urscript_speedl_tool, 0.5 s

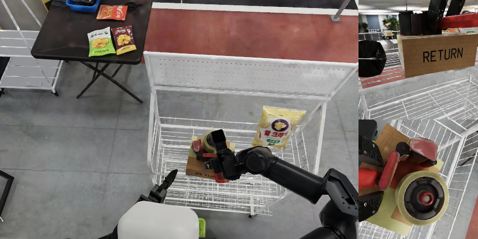R 149 1081 365, -10 93 36, 95 -1 30, 49. L -16 1128 334, 50 33 80, -18 94 -28, 0. Camera 1218, 0 88 47, 100 0 0

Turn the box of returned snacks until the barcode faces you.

speedl(in_tool([0.014, 0.001, -0.057, 0.00, 0.00, 0.00]), a=5) # right
rq_move(121) # right
speedl(in_tool([0.000, 0.000, 0.000, 0.00, 0.00, 0.00]), a=5) # left
rq_move(255) # left
